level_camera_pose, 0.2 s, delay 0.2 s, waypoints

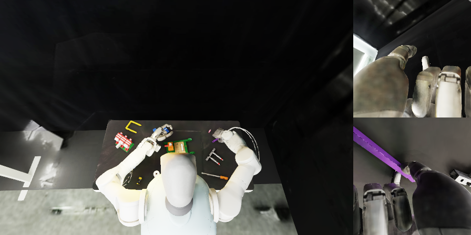R 367 1357 648, 14 99 9, 48 1 -88, 8, tips -32 -88 197, -30 -100 197, -18 -76 102, 2 -77 94, 20 -85 82. L -19 1130 608, 99 6 14, -15 20 97, 21, tips -44 85 194, -44 113 194, -20 77 100, 0 79 94, 18 86 83. Camera 1366, 1 84 54, 100 -1 0
R592839412514599509548501412008t500500500i500500500m500500500r500500500l500500500 L495782402599506514485520597021t500500500i500500500m500500500r500500500l500500500

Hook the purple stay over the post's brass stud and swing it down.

R588820412498600506539506408000 L495782402599507513486520597023t501501500i500499500
